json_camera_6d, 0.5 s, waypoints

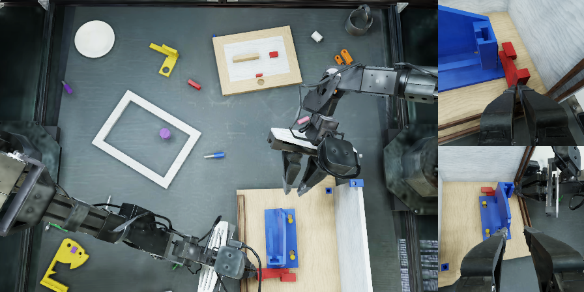R 139 81 683, -24 90 37, -96 -18 -20, 18. L 68 263 779, 82 39 43, -25 90 -35, 0. Camera 857, 0 -20 -98
{"right": {"position": [0.139, 0.081, 0.683], "rotation": [0.111, 0.408, -0.906, -0.964, -0.176, -0.197], "gripper": 0.018}, "left": {"position": [0.068, 0.263, 0.779], "rotation": [0.522, -0.179, -0.834, -0.252, 0.902, -0.351], "gripper": 0.000}}

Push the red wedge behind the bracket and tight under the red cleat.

{"right": {"position": [0.139, 0.081, 0.683], "rotation": [0.110, 0.408, -0.906, -0.964, -0.177, -0.196], "gripper": 0.018}, "left": {"position": [0.085, 0.268, 0.775], "rotation": [0.515, -0.180, -0.838, -0.260, 0.898, -0.353], "gripper": 0.001}}
